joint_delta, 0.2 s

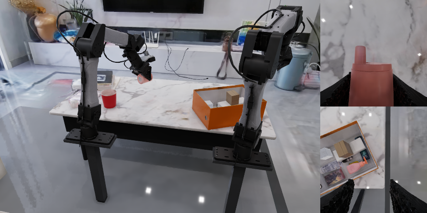R joints -27 79 92 -78 -12 -25, 280 -413 280, 46 -1 -89, 0 -100 1, 54. L joints -14 102 82 -44 14 13, 403 166 140, 34 -34 -88, -53 -84 12, 53. Camera -706 -149 602, 85 18 -49, 21 -98 0

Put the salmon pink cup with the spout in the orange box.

R500500500500500500501 L443488580402494458480
